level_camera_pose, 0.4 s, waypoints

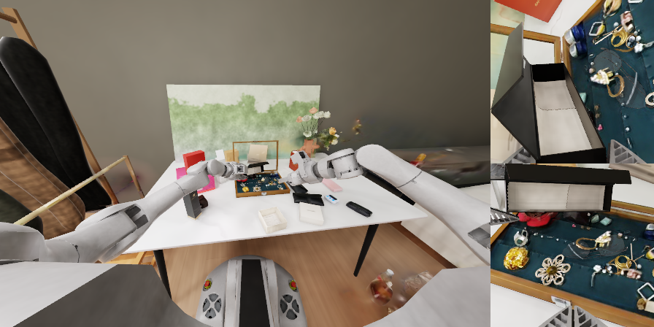R 187 402 607, -35 64 68, 89 1 45, 0. L 4 442 762, 48 49 73, 2 82 -57, 52. Base. Camera 579, 0 44 90, 100 0 0
R547601402465564568589501545000 L501610440548549573502582443052 B500500500

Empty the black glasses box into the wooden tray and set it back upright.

L500610439548549573507581441047
